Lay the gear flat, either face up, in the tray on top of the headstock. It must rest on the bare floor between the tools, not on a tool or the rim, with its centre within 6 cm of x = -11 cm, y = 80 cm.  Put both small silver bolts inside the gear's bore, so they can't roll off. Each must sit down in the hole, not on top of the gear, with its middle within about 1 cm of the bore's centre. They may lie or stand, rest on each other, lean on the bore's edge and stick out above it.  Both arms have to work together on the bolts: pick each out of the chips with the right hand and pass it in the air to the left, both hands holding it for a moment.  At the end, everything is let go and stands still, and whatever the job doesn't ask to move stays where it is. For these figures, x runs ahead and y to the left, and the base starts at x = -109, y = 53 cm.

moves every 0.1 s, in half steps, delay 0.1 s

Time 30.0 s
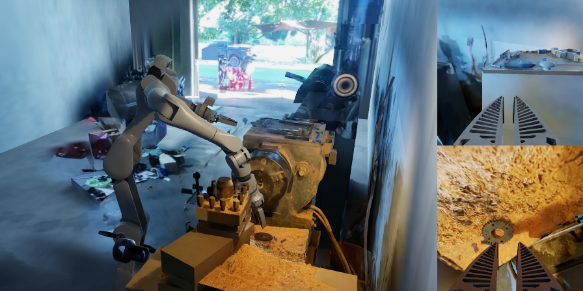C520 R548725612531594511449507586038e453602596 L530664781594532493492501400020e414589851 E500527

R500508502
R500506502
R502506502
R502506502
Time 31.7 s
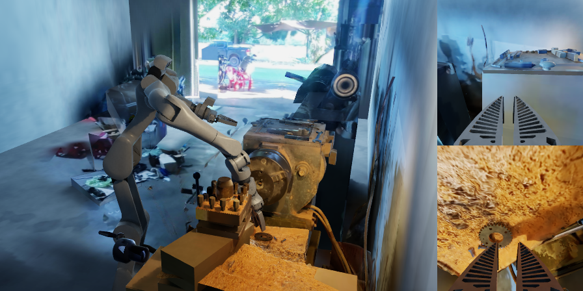C520 R548728612531594511449507586038e454603596 L530664781594532493492501400020e414589851 E500527

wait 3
R502502500
hold
R500504498
R500506498
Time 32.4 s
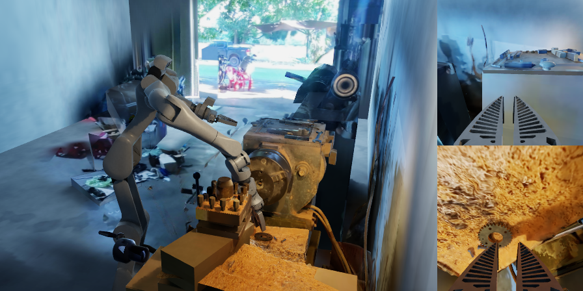C520 R548729612531594511450507586038e454603596 L530664781594532493492501400020e414589851 E500527

R500506500
R500504500
R502504500
R502504498
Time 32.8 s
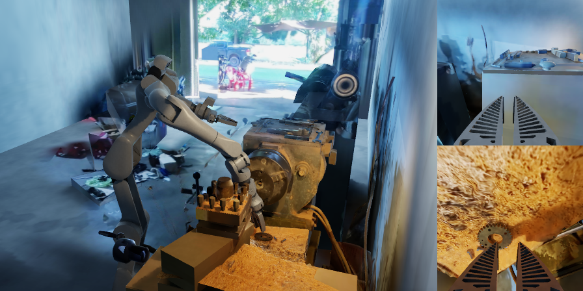C520 R548730612531594511450507586038e454603596 L530664781594532493492501400020e414589851 E500527

R500506498
R500506500
R500506500
R500504500
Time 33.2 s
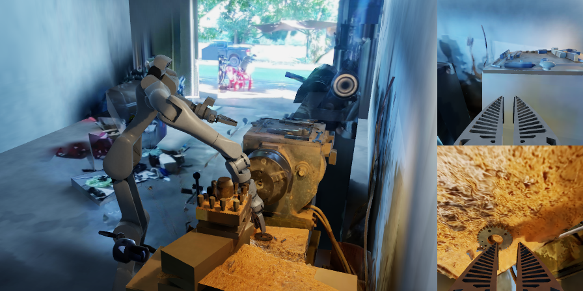C520 R548731612531594511450507586038e455603596 L530664781594532493492501400020e414589851 E500527

R500504498
R502504498
R502506500
R500506500
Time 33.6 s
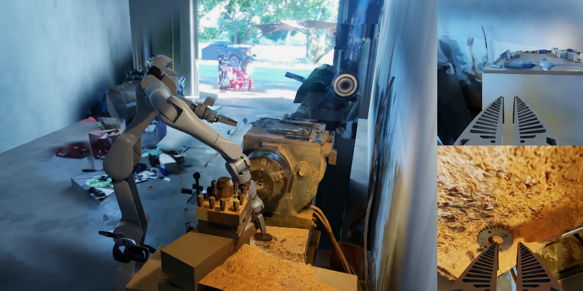C520 R548732612531594511450507586038e455604596 L530664781594532493492501400020e414589851 E500527

R500506500
R500504500
R500504500
R500504500
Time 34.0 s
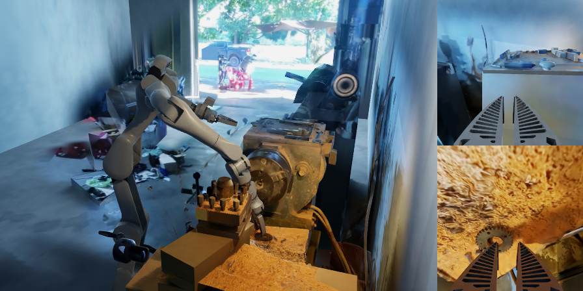C520 R548733612531594511450507586038e456604596 L530664781594532493492501400020e414589851 E500527

R500506500
R500506500
R500506498
R500504500
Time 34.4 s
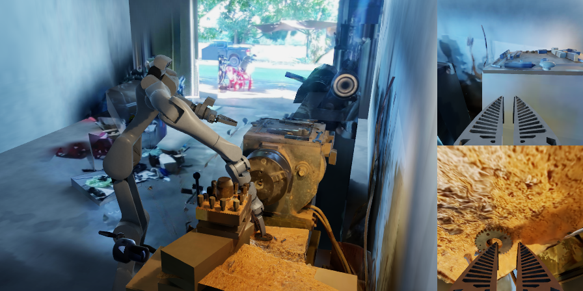C520 R548734612531594511450507586038e456604596 L530664781594532493492501400020e414589851 E500527

R500504500
R500504500
R500506500
R500506500
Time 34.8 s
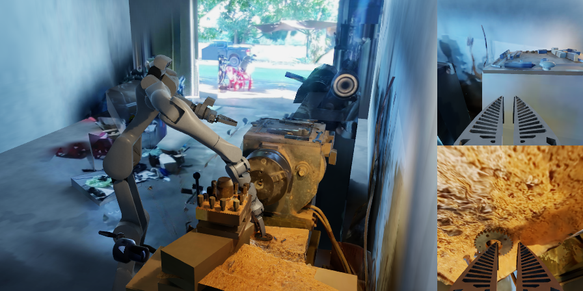C520 R548735612531594511450507586038e456604596 L530664781594532493492501400020e414589851 E500527

R500504500
R500502500
R502504500
R502504500
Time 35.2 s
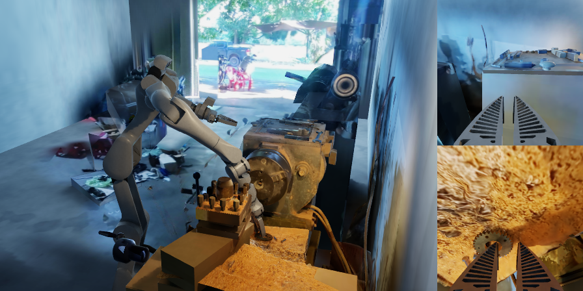C520 R548736612531594511450507586038e457605596 L530664781594532493492501400020e414589851 E500527

hold
R500504500
R500500500
hold
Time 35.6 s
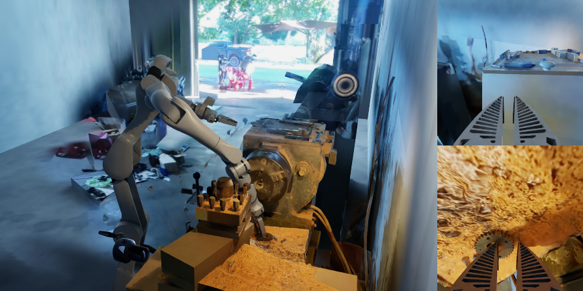C520 R548736612531594511450507586038e457605597 L530664781594532493492501400020e414589851 E500527

hold
R498498500
R498496500
R498496498
R498498496500500500490
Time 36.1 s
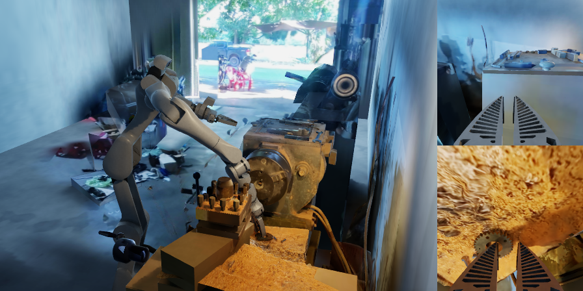C520 R548735612532594511450506586038e457605597 L530664781594532493492501400020e414589851 E500527

R498500496500500500490
R498500498498500500481
R500500498498498500483
R498500498500498502487
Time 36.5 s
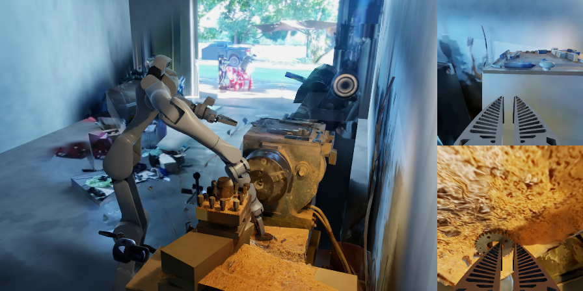C520 R548735612532594511450507586023e456605596 L530664781594532493492501400020e414589851 E500527

R498500496500498502490
R500500498498500500490
hold
hold
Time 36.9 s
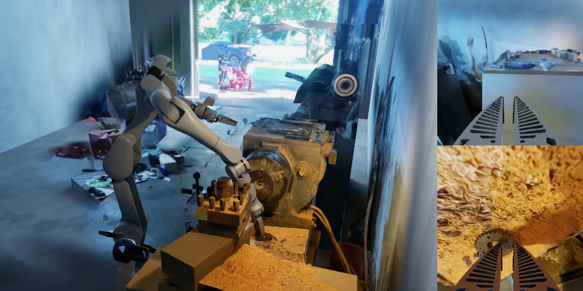C520 R548735612532594511450507586022e457605596 L530664781594532493492501400020e414589851 E500527

hold
hold
hold
hold
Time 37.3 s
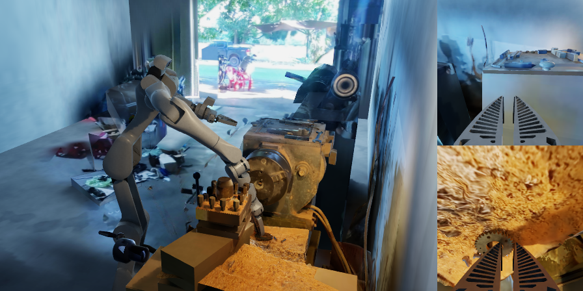C520 R548735612531594511450507586022e456604596 L530664781594532493492501400020e414589851 E500527

hold
R500494498
R500488498
R502474500
R502466502
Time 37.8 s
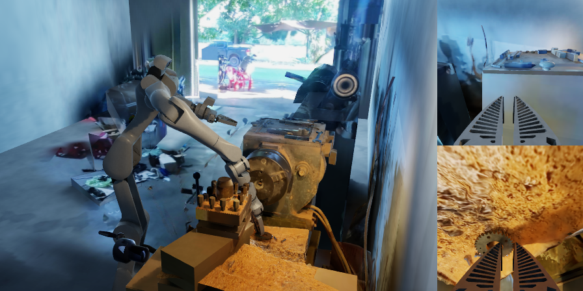C520 R548733612531594511450507587022e455604596 L530664781594532493492501400020e414589851 E500527

R504452500
R504442496
R512412495
R518388495
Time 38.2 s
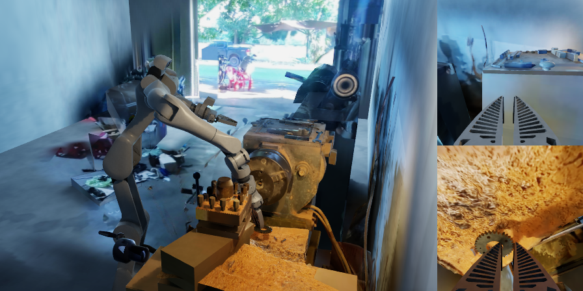C520 R547724612530595511450506586022e452601596 L530664781594532493492501400020e414589851 E500527

R524376494
R523376492
R521376492
R521376490
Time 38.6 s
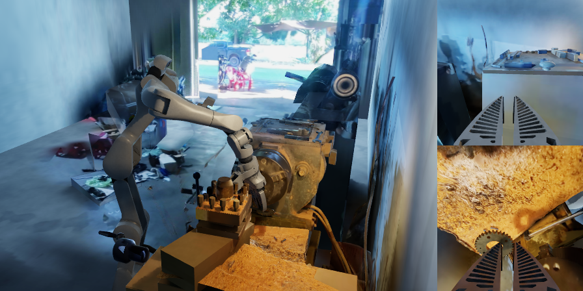C520 R549701611530595511450506587022e449596595 L530664781594532493492501400020e414589851 E500527

R521376492
R523376492500500496490
R524376500504502494490
R523376506503504492490
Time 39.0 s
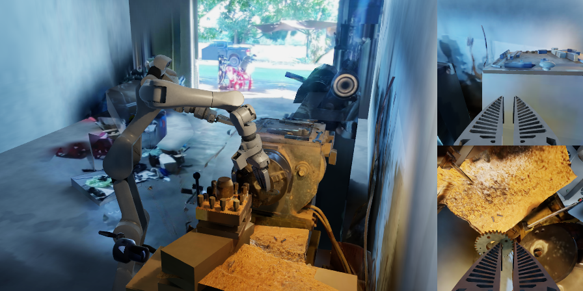C520 R553675611532594513451505587022e449587596 L530664781594532493492501400020e414589851 E500527

R523378516505506490490
R522382524509508489490
R522384528511510487490
R522386530513510487490
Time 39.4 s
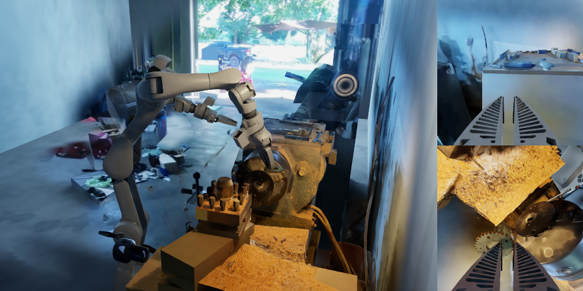C520 R556654615538591515455504589022e449581597 L530664781594532493492501400020e414589851 E500527

R524388530511510485490e491450509
R524388530511510485490e489444513
R523418512505506488490
R512468499
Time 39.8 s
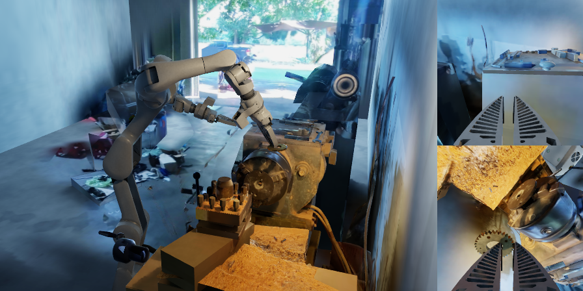C520 R560634621547586520461499592022e448574598 L530664781594532493492501400020e414589851 E500527

R504496498
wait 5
R506496500e504492504
R518486499496502498490e513482507
R532476498492506497490e523472514
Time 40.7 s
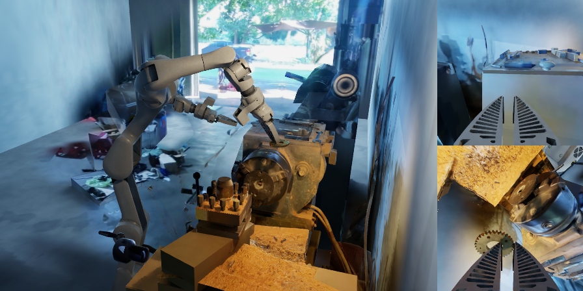C520 R562631621549585520462500593022e448571599 L530664781594532493492501400020e414589851 E500527

R548468498488510497490e536460521
R563462505488510495490e549452532
R576462522486510495490e561448541
R590460547483508493490e576448554
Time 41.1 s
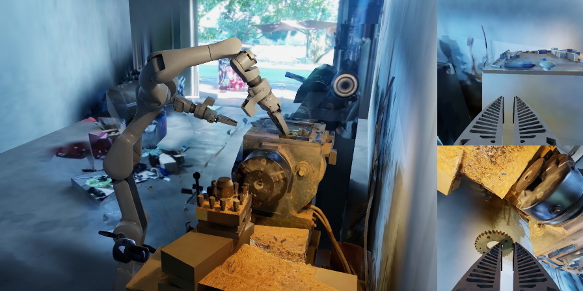C520 R573622622554584510469508595022e455564604 L530664781594532493492501400020e414589851 E500527

R596468577484506495490e589454567
R597482611488504497490e598464581
R593502645490500499490e605478590
R582524676494498500490e606496600
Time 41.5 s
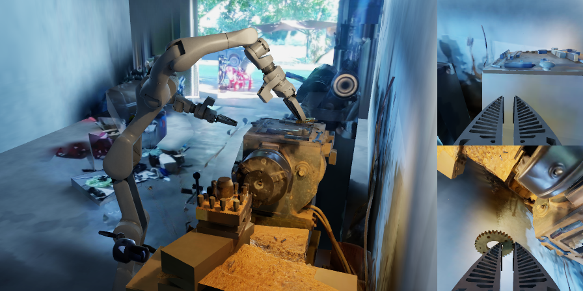C520 R592613642558581501474518595022e472555619 L530664781594532493492501400020e414589851 E500527

R562548702498496504490e604512606
R537568718501494508490e599528613
R509586726503492512490e589542616
R483598724505492518490e579552612
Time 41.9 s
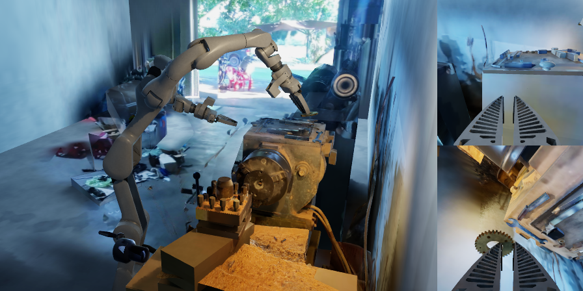C520 R603619684557582504471516594022e491557640 L530664781594532493492501400020e414589851 E500527

R460600710508492519490e565558609
R440598691508492521490e549560597
R432588664508494521490e537556585
R434574631506494520490e525550570
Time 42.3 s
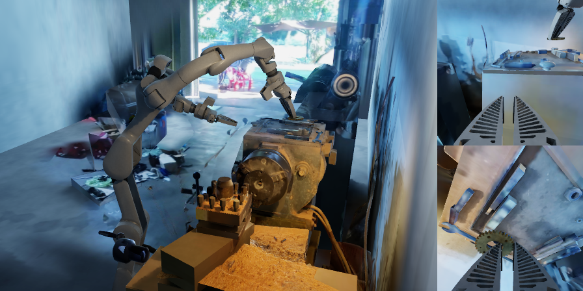C520 R594636725545588511465506593022e503566660 L530664781594532493492501400020e414589851 E500527

R445556594503496514490e516538551
R464536555503498510490e508524529
R486518523e505512512
R498508504
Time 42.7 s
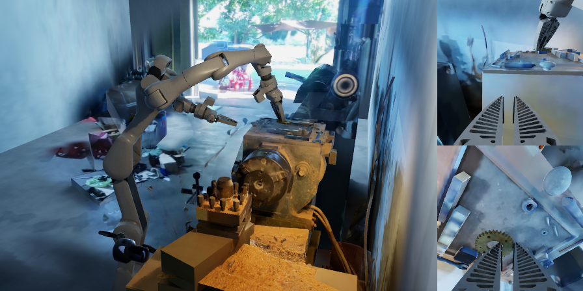C520 R585644742537591515462500593022e506573669 L530664781594532493492501400020e414589851 E500527

R498506500
R496506500
R496506500
R498504500
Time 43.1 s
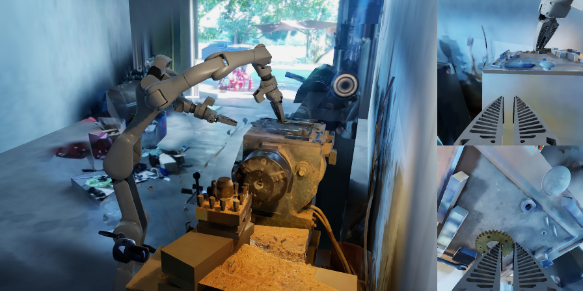C520 R585645742537592515462500593022e506573670 L530664781594532493492501400020e414589851 E500527

hold
hold
R498504500
R498504500
R498504500
R498504500
R498504500
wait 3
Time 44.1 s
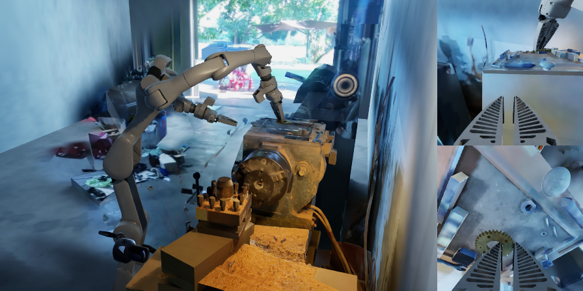C520 R584645742537592515462500593022e506573670 L530664781594532493492501400020e414589851 E500527

R500504500
R502504500
R504504500
R504506500
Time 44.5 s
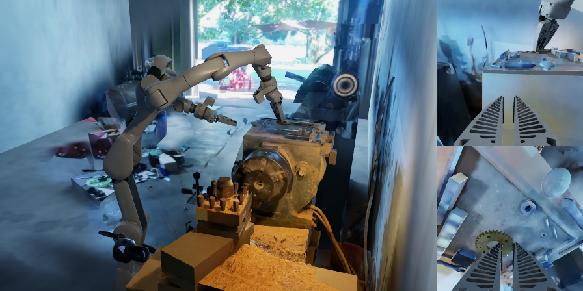C520 R584645742537592515462500593022e506573669 L530664781594532493492501400020e414589851 E500527

R502506502
R504506502
R504506500
R504506500
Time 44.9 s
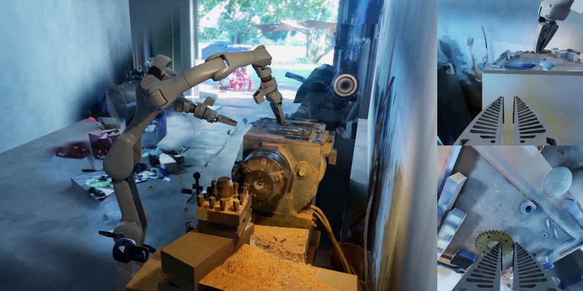C520 R584646742536592515462500593022e507574669 L530664781594532493492501400020e414589851 E500527

R504506500
R504506500
R504506500
R506506498
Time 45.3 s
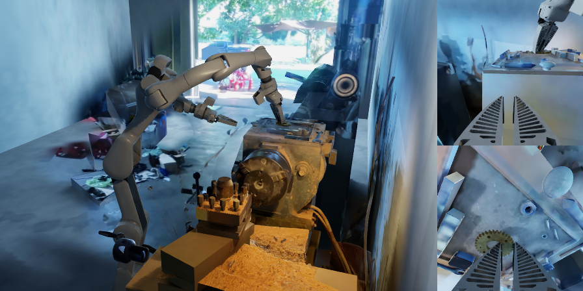C520 R584647743536592515462500593022e507574669 L530664781594532493492501400020e414589851 E500527

R506506498
R506506498
R506506500
R504504498
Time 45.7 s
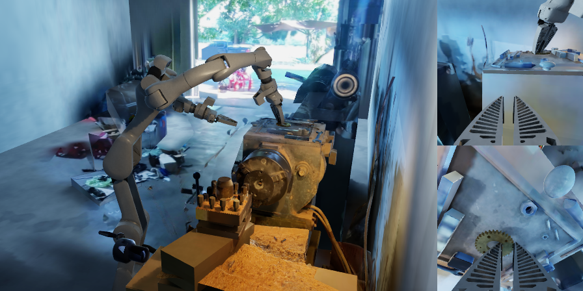C520 R584648743536592515462499593022e507575669 L530664781594532493492501400020e414589851 E500527

R504506498
R504506498
R506506498
R506508498
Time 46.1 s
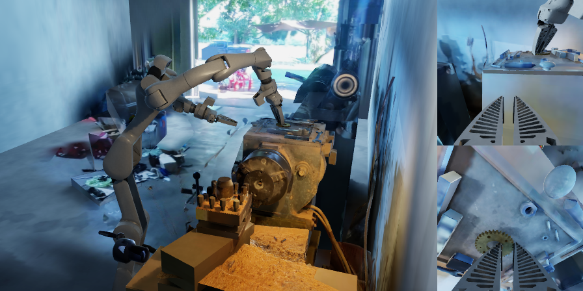C520 R584649743536592515462499593022e507575669 L530664781594532493492501400020e414589851 E500527

R506508496
R504508498
R504506498
R504506496
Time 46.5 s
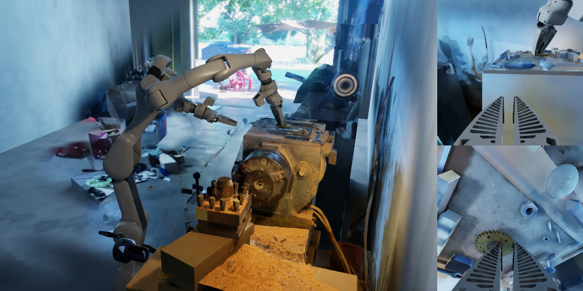C520 R585650743536592515462499593022e507575669 L530664781594532493492501400020e414589851 E500527

R504508496
R506508496
R506506498
R504506498
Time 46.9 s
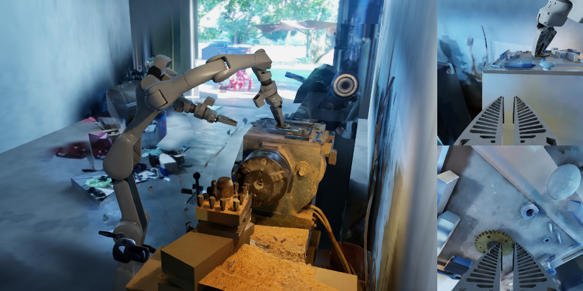C520 R584651743536592515462499593022e507576669 L530664781594532493492501400020e414589851 E500527

R504506498
R504506496
R506506496
R506508496
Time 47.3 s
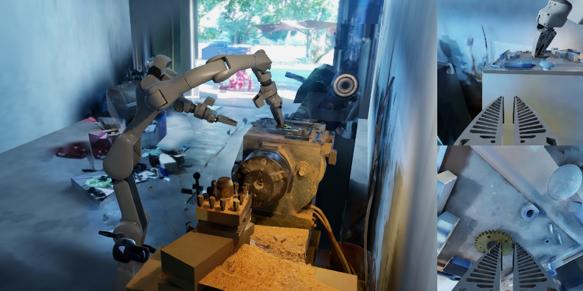C520 R584652743536592515462499593022e507576668 L530664781594532493492501400020e414589851 E500527

R506508498
R504508498
R504506498
R504506496
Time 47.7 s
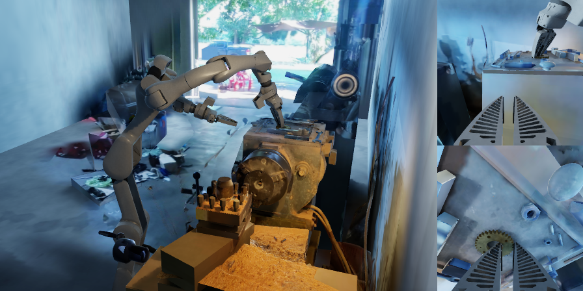C520 R584653743536592515462499593022e507576668 L530664781594532493492501400020e414589851 E500527

R506506496
R506506496
R500500500
hold
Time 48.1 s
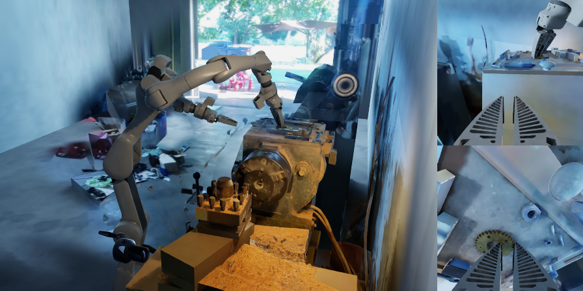C520 R585653743537592516462499593022e507576668 L530664781594532493492501400020e414589851 E500527

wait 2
R500500500500500500514
R500500500500500500513
R502500500500500500510
R504500496
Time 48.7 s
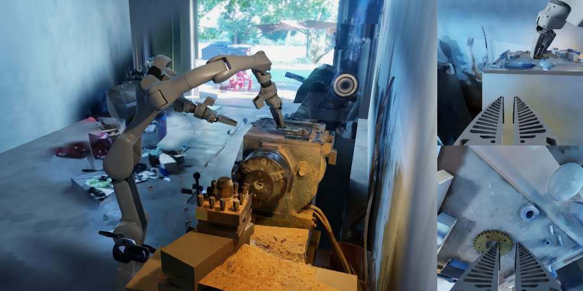C520 R584653744536592516462499593032e507576668 L530664781594532493492501400020e414589851 E500527

R502502496
R502502496
R504500496
R502470496
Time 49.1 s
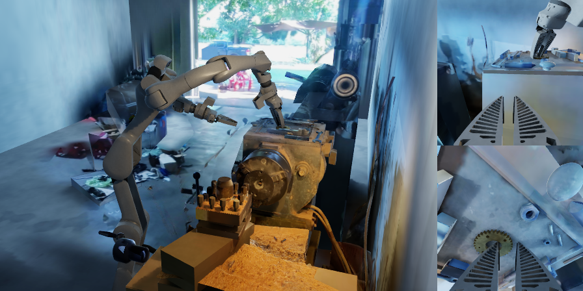C520 R584653744537592516462499593033e507576668 L530664781594532493492501400020e414589851 E500527

R502442496
R502412494500500498490
R499400486500500498490
R499436490
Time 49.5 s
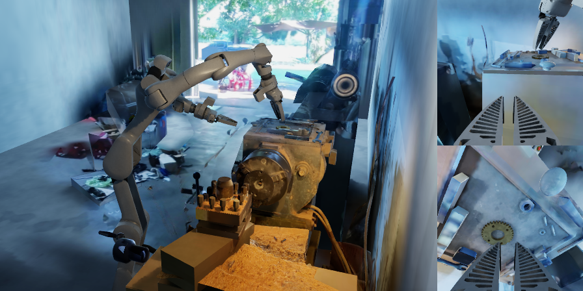C520 R584641742536592515463499593025e506573671 L530664781594532493492501400020e414589851 E500527

R502476498
hold
hold
hold
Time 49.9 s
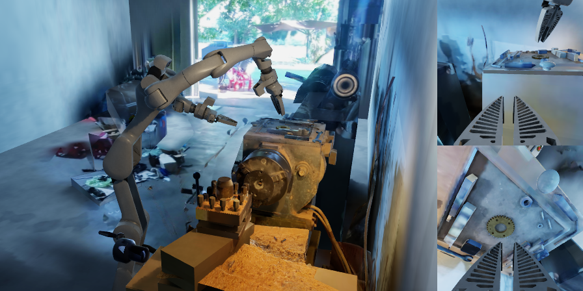C520 R584636741537592515463500593022e505571671 L530664781594532493492501400020e414589851 E500527

R509496485e502500494
R532492447502504496500e500496474
R566488391501512492500e499490440
R586482335501518490500e494486414
R589482291503522490500e484486393
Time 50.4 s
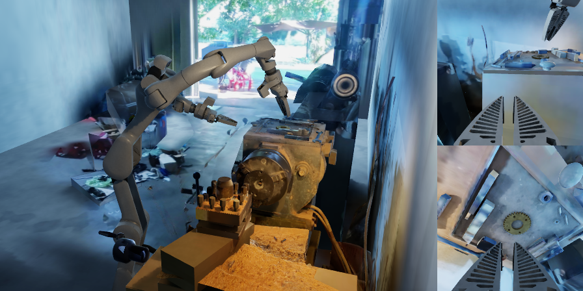C520 R592634727540590514467500594022e504570663 L530664781594532493492501400020e414589851 E500527

R574490256503522492500e472490374
R552502233506522494500e460498363
R518518226508522497500e445506360
R486538232508522501500e434516363
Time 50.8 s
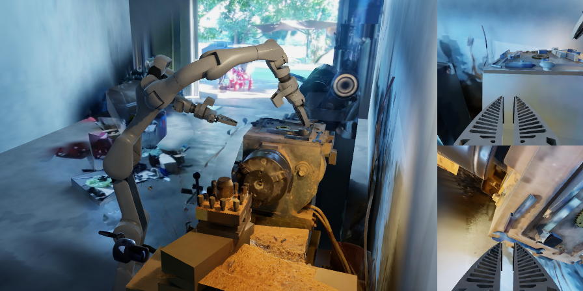C520 R605635678547588509481500598022e499569640 L530664781594532493492501400020e414589851 E500527

R458552256510518503500e426526375
R436566292512516505500e422534390
R423572331515512507500e425538407
R426566373515508507500e434538429
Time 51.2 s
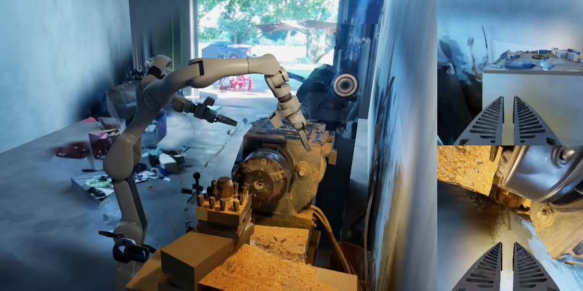C520 R595647631544589509493493599022e485574617 L530664781594532493492501400020e414589851 E500527

R439552414512506505500e448532452
R458534451508504503500e468520470
R483514481e485508487
R498502494
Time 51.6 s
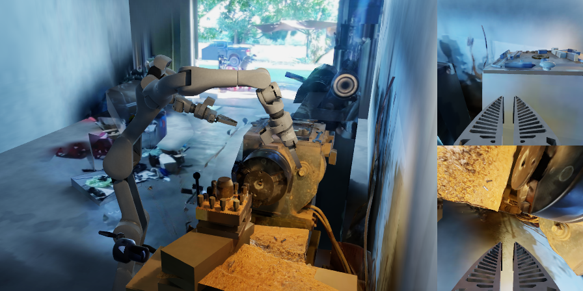C520 R585656616541590514497486599022e476579607 L530664781594532493492501400020e414589851 E500527

hold
hold
R502502496
R502502496
R502502496
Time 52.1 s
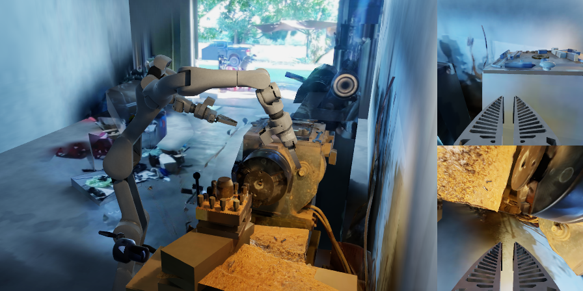C520 R585656616542590515497486599022e476579607 L530664781594532493492501400020e414589851 E500527

R502502496
R500502496
hold
R503520490494500502500e506504502
R508568467484494505500e519514507
R506634441473486510500e533530514
R495682434467476517500e546546521
